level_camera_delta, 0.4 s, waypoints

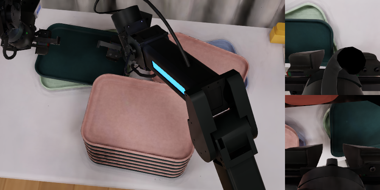R -8 847 530, -13 88 46, -96 -23 16, 39. L -244 845 550, 15 94 32, -98 10 18, 39. Camera 898, 3 90 44, 100 -3 0

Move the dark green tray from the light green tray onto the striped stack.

R500520502500500500501 L503523500499500500501
